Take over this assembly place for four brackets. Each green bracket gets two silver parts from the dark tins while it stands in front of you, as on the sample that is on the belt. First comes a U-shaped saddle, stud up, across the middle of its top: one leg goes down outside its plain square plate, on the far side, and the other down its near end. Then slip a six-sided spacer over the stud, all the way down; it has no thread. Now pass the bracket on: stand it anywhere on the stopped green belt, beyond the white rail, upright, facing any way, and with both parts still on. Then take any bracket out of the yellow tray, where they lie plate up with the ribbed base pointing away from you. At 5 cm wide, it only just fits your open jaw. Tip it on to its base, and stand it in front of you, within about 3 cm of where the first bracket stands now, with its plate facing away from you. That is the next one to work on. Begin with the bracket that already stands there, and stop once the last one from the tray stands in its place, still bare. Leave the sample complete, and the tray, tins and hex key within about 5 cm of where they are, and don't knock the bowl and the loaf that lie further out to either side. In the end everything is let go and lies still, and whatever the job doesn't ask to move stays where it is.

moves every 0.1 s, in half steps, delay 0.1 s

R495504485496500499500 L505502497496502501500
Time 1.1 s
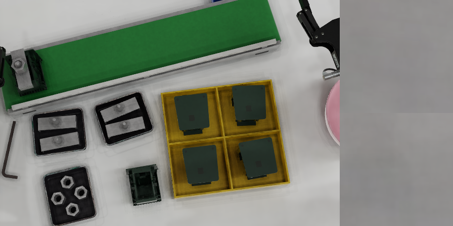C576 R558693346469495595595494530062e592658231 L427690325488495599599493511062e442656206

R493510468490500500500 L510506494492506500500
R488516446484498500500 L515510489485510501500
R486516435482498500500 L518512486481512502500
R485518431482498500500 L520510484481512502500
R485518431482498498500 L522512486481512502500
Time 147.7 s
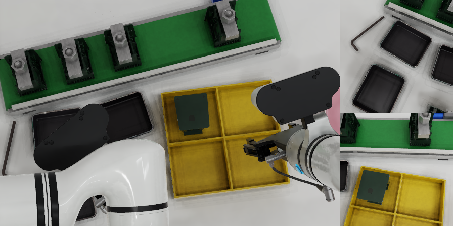C576 R539707292488594531593500536061e597615282 L480711277486598517578500562032e441615255

R470506487498502500500 L436500494500538500492
R450508476498504500500 L444500493502532500494
R439508472e428544502 L452500493502526500500
R433508468500502500500e427544498 L461500493500524500500
R435508471500506500500 L458500497500522500500e451496462
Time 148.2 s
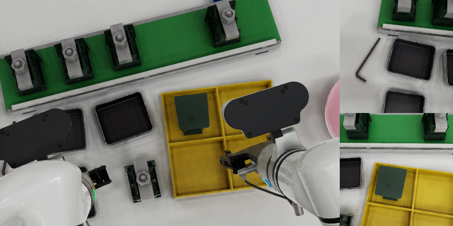C576 R529709287490595530594500533061e586621283 L466712276492597522593500536024e425610248

R433510470 L458502497500522500500e452500456
R431510470498504500500 L460502495500522498500
R455506482 L476500497502514498500
R457506480 L472500496502514500500
R448508474500504500500 L468500495500520500500
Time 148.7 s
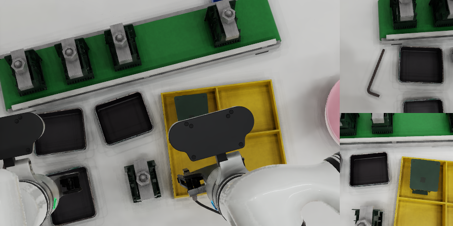C576 R514711280491595530595500530061e568627281 L457712275496597524599500517024e415607240

R432510466498506502500 L456500496500522500500e465488457
R455506482 L472500496500512500500e475502466
R463506483 L474500496500508500500
R461506481500504498500 L476500497500514500500
R458506478 L472500496500512500500
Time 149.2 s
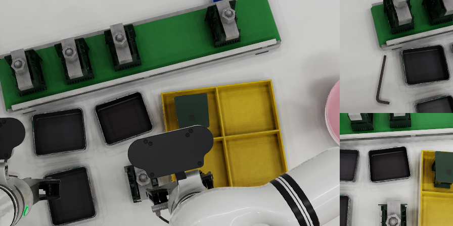C576 R502713275492595529596500526061e556629276 L450712275500597524600500500024e409605233

R467504484e459484491 L478502497500510500500
R474504488e466476498 L482502498500508500500e487502477
R479504491500500500500 L486500497e488508479
R485504493 L486500497500502500500
R487502493 L486500497500504502500
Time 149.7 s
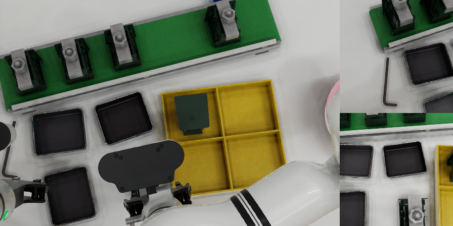C576 R495714271493595529597500525061e547627273 L446712274502597525600500492024e406603228

R485500493500502500500e478480499 L490500498498504500500
R483502492e475474501 L490500498
R486502497 L487500501500504500500
R490502498 L492500498e495506487
R495502497 L497502497e496508489
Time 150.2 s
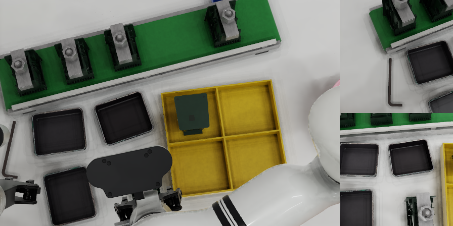C576 R492715270493595529597500524061e542624272 L444712274503597524599500487024e405602227

Re495490503 L498502498
Re497490503
hold
hold
hold
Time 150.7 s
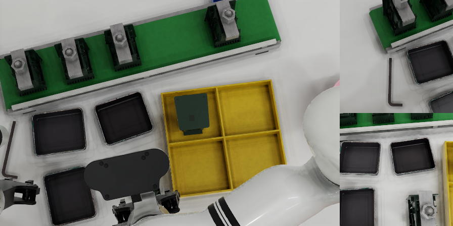C576 R491715269493596529597500524061e541623272 L444712274503597524599500487024e405603226

hold
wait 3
R499506506502502500500
R497512514506502501500
R495528523512500503500
R493540531514500503500e491508488
